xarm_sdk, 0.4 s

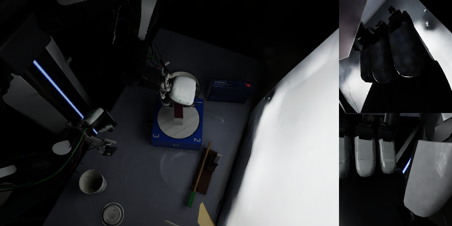R 236 -82 142, 3 -9 -100, 40 -91 9, 35, tips 43 104 72, 47 43 77, 26 77 10, 41 75 -2, 54 74 -18. L 423 129 185, 15 -38 -91, 92 40 -2, 29, tips 39 -98 75, 40 -42 78, 23 -72 14, 36 -75 1, 53 -72 -12. Camera 560 -223 948, -18 37 -91, 90 44 0
right.set_servo_cartesian([236.5, -81.8, 141.6, 174.8, 0.5, 23.4])
right.set_gripper_position(314)
right.move_thumb(43.1, 103.7, 71.6)
right.move_index(47.5, 42.6, 77.2)
right.move_middle(25.5, 77.5, 10.5)
right.move_ring(41.0, 74.8, -2.4)
right.move_little(54.0, 73.6, -18.2)
left.set_servo_cartesian([422.6, 129.3, 185.1, -178.7, 24.2, 113.9])
left.set_gripper_position(264)
left.move_thumb(39.2, -98.0, 75.1)
left.move_index(39.7, -42.1, 78.2)
left.move_middle(23.4, -72.4, 14.5)
left.move_ring(36.4, -74.7, 0.7)
left.move_little(52.5, -72.3, -11.8)

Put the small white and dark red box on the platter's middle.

right.set_gripper_position(362)
right.move_thumb(43.2, 103.2, 71.6)
left.set_servo_cartesian([432.5, 118.2, 175.8, -179.4, 24.1, 112.4])
left.set_gripper_position(0)
